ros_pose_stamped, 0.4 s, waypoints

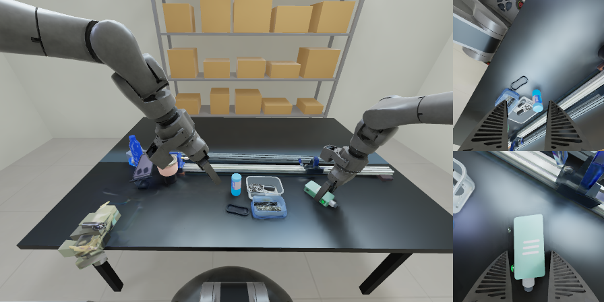R 419 -383 24, 15 9 -99, 51 -86 0, 78. L 334 80 210, 25 -34 -91, 80 59 0, 79. Base. Camera -119 26 596, 84 0 -55, 0 -100 0
right_pose: {position: {x: 0.4190, y: -0.3825, z: 0.0243}, orientation: {x: -0.961, y: -0.262, z: -0.083, w: 0.025}}
right_gripper: {position: 0.0781}
left_pose: {position: {x: 0.3340, y: 0.0799, z: 0.2096}, orientation: {x: 0.439, y: 0.872, z: -0.098, w: 0.192}}
left_gripper: {position: 0.0786}
base: {forward: 0.0000, left: 0.0000, turn_left: 0.000}

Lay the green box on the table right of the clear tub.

right_pose: {position: {x: 0.4184, y: -0.3810, z: 0.0455}, orientation: {x: -0.960, y: -0.265, z: -0.084, w: 0.026}}
right_gripper: {position: 0.0804}
left_pose: {position: {x: 0.3342, y: 0.0798, z: 0.2097}, orientation: {x: 0.439, y: 0.872, z: -0.098, w: 0.193}}
left_gripper: {position: 0.0802}
base: {forward: -0.0003, left: 0.0003, turn_left: -0.001}
